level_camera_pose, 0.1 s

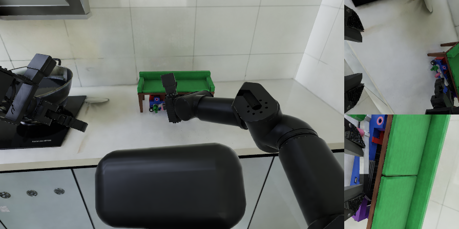R 23 504 860, 6 42 91, 97 -24 4, 51. L -296 388 526, 27 77 58, 90 0 -43, 55. Camera 562, 0 55 83, 100 0 0
R506626465506542591597476504051 L426597382527577558590500457055

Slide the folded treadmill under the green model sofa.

R506626466507542591597476504050 L426597382527577558590500457056
